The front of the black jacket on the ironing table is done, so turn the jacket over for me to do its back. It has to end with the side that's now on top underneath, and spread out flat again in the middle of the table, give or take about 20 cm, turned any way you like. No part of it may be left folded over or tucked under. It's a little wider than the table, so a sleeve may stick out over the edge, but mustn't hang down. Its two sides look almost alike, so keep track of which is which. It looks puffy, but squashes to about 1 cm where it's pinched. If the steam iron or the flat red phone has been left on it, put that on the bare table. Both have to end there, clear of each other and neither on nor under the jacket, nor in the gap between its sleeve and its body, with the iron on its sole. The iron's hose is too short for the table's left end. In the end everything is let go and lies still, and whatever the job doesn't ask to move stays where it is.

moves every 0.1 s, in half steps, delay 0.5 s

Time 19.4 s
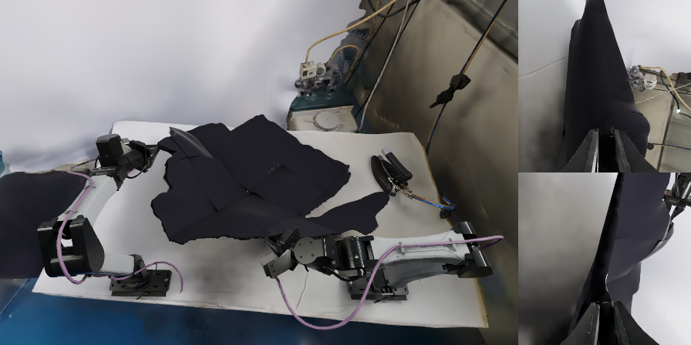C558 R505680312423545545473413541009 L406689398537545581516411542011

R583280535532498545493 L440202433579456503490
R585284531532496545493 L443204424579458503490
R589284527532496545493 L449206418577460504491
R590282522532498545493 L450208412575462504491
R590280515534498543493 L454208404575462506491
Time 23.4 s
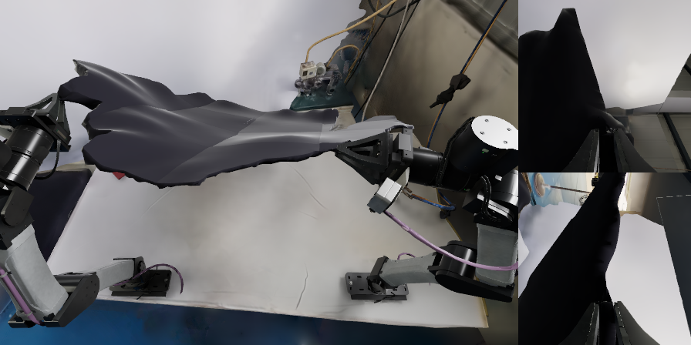C558 R531593318404501527498400498009 L398594355503499600498400499009

hold
R494506497494496499492 L510506499496506498491
R491502487490490503492 L524522500489514493491
R492488481493488509493 L526528500487516491492
R494480478495488510492 L526526496487516489492
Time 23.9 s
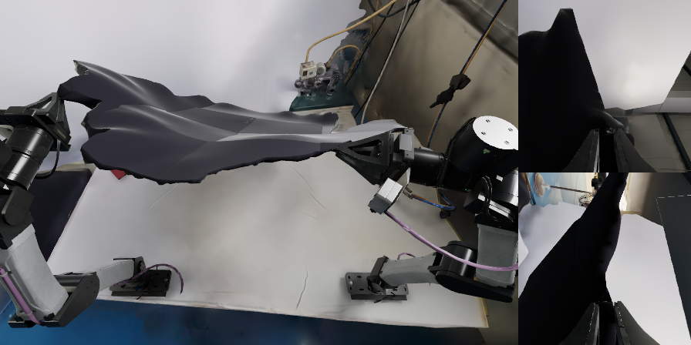C558 R533592318404500529498400495009 L396594355499498600499400498009

R496476478495488512493 L528526500487518489492
R496476480495488512493 L533532505485520489492
R496478480495490512493 L533534509485520489492
R496482480495488510493 L533536511485520489492
R494486482495488508493 L531534511485520489492
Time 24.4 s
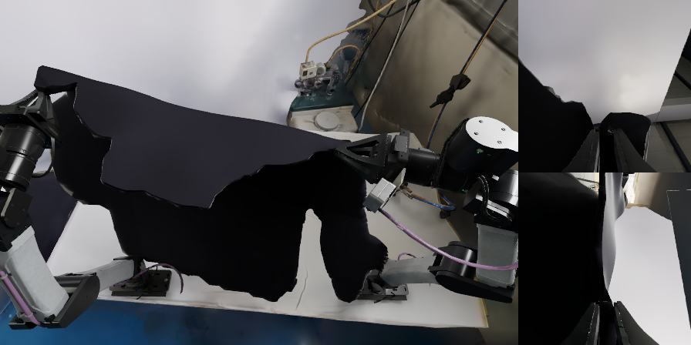C558 R532596320405506532492400496009 L393590353493492599504400492009

R493490485496490504493 L527528510487518491492
R491496489496492502493 L525520506492516495492
R491500493496492500493 L522512498496514498492
R490504495498494500493 L517504493498512500492
R490504497 L516500495500510502492
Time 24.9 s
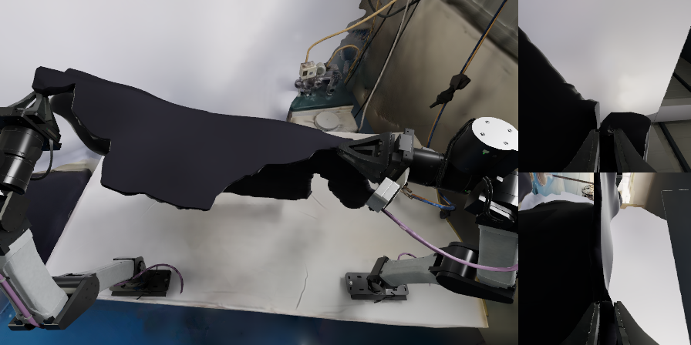C558 R533593319405502531496400496009 L394591353494494600501400494009

R490504497 L514494497502508502492
R490504503 L511488493504508504492
R490504505 L510490497504506504492
R493504507 L510490495504506504492
R493506507 L508492497
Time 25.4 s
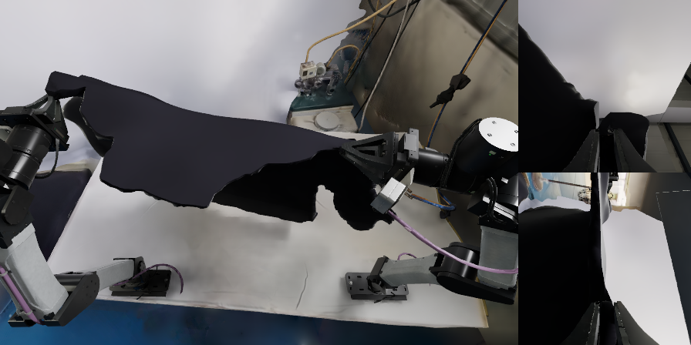C558 R533592318404501529499400497009 L396596355498501600497400501009

R491508509 L506494499
R493506509 L506494499
R493504507 L506494499
R493504507 L506494499
R493504507 L506496499
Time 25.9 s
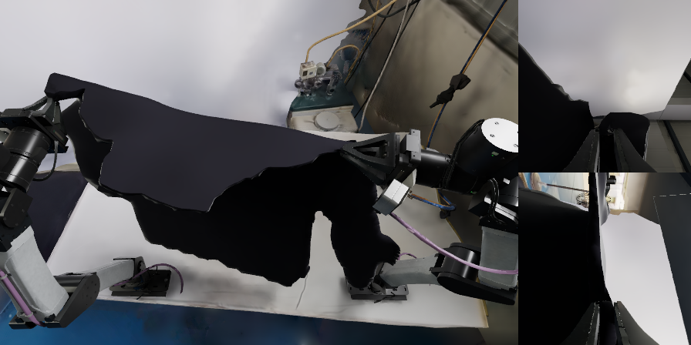C558 R533592317404500528499400497009 L396595354498500600498400500009

R494504504 L508498499
R494502502 L508500499
R496502500 L506502501
L506502501
L506502501
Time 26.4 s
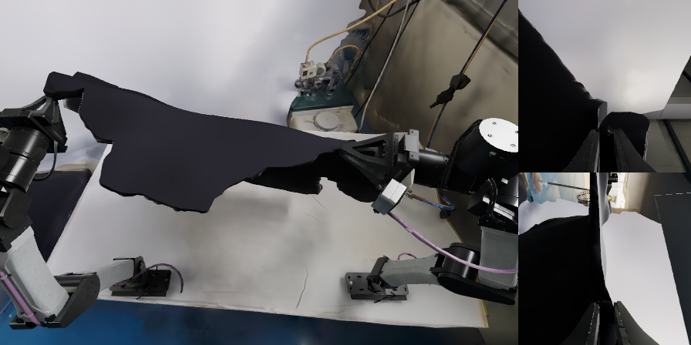C558 R533592318404500529499400497009 L396594354498499600499400499009

L504502502
L504504502
L506504501
L504502500
L504504502
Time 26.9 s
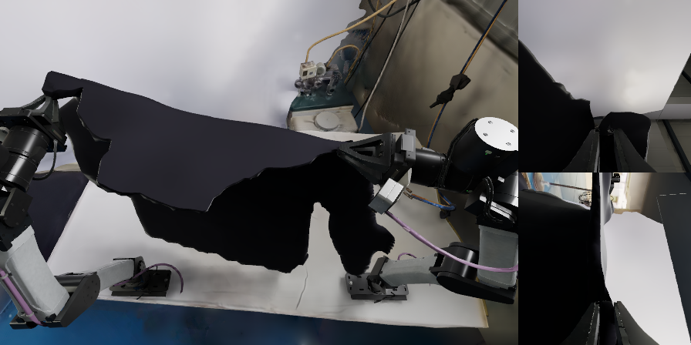C558 R532593318404501529498400497009 L396594354498498600499400498009

L504502502
hold
hold
L500500496
L500500496
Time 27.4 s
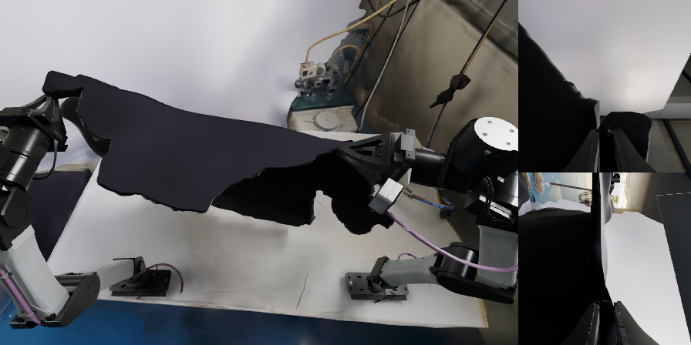C558 R532593318404501529498400497009 L396594355499499600499400499009

hold
L498500496
L498500496
hold
hold
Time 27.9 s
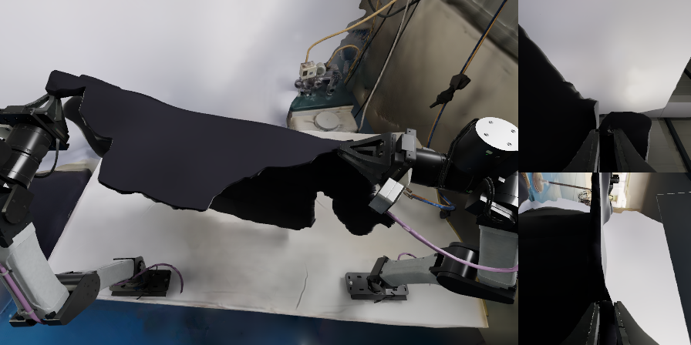C558 R533593318404501529498400497009 L397594355500500600499400500009

hold
hold
hold
hold
hold
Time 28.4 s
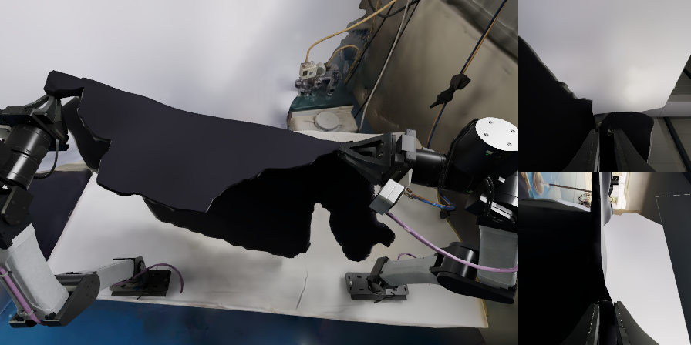C558 R532593318404501528498400497009 L397594355500499600499400499009

hold
hold
hold
hold
hold
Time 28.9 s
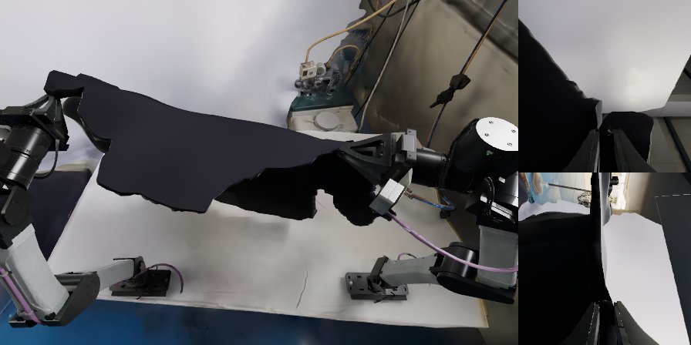C558 R532592318404500528499400497009 L397594355500499600499400499009

hold
hold
hold
hold
hold
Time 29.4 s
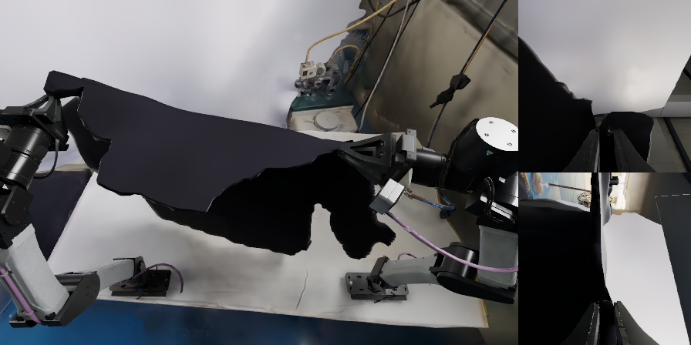C558 R532592318404500528499400497009 L397594355500499600499400499009

hold
hold
hold
hold
hold
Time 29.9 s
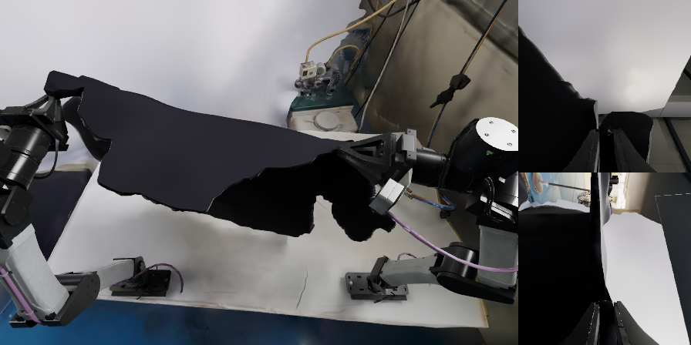C558 R532592318404500529499400497009 L397594355500499600499400499009

hold
hold
hold
hold
hold
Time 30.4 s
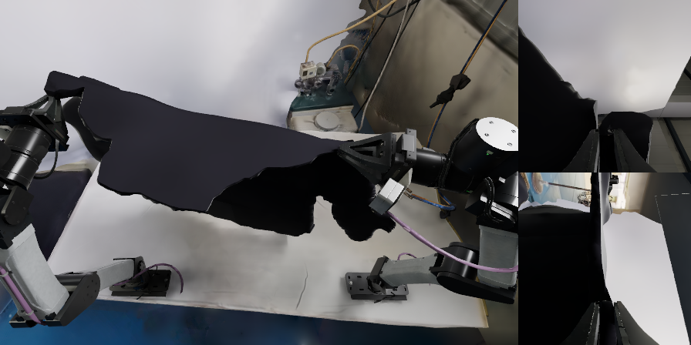C558 R532592318404500529499400497009 L397594355500500600499400500009

hold
hold
hold
hold
hold
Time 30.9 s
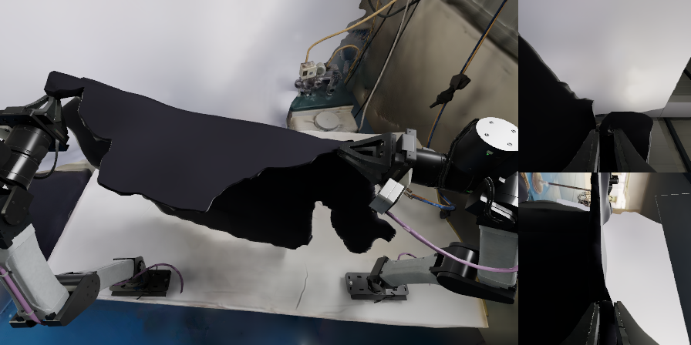C558 R532592318404500529499400497009 L397594355500500600499400500009

hold
hold
hold
hold
hold
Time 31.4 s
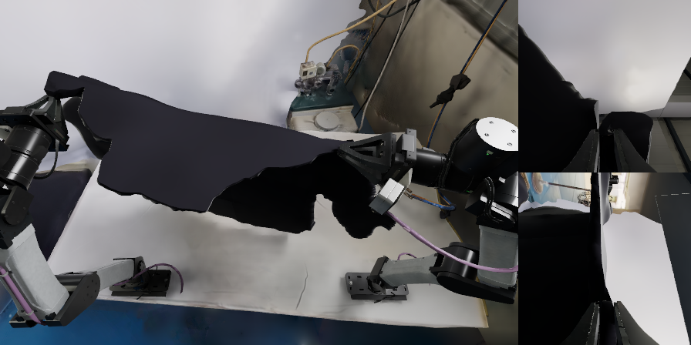C558 R532592318404500529499400497009 L397594355500500600499400500009

hold
hold
hold
hold
hold
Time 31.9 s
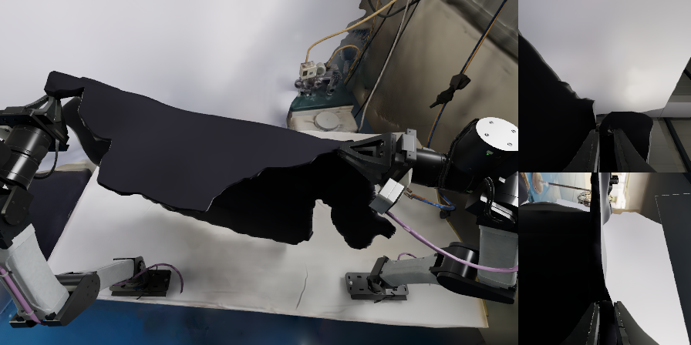C558 R532592318404500529499400497009 L397594355500500600499400500009

hold
hold
hold
hold
hold
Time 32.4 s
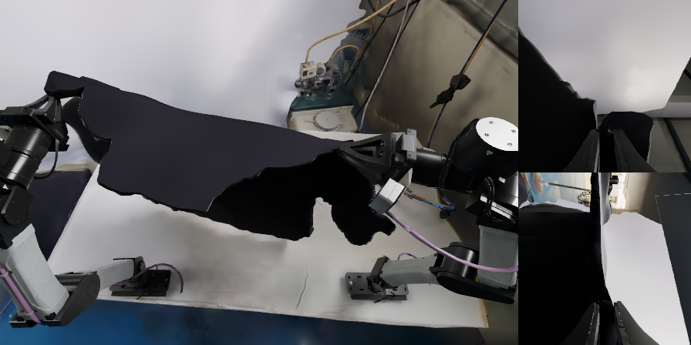C558 R532592318404500529499400497009 L397594355500500600499400500009

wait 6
R503512510498500500493 L503510510
R506522520 L506520520498500500492
R511546537496500500493 L509544537
R514556547 L514556549500500502492
R515574555501494508493 L517572557
R513580557503492510493 L517570559510500499492
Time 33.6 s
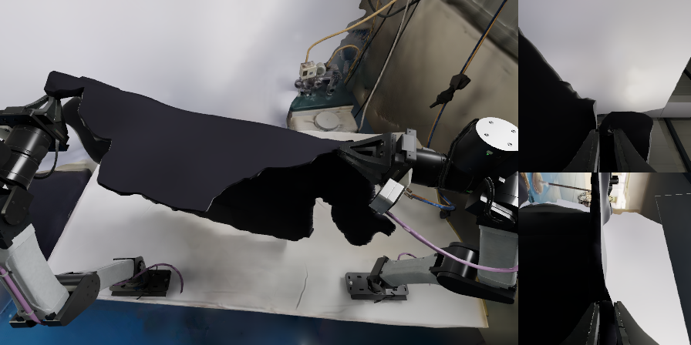C558 R533594319404502529497400498009 L397596356500501600499400501009

R511600555501492508493 L511596559506498499492
R509616557496494502493 L508630566494494501492
R505650556484496495493 L507658564486496501492
R503682556469496489493 L508684566476496502492
R498684546465498489493 L503686554472496502491
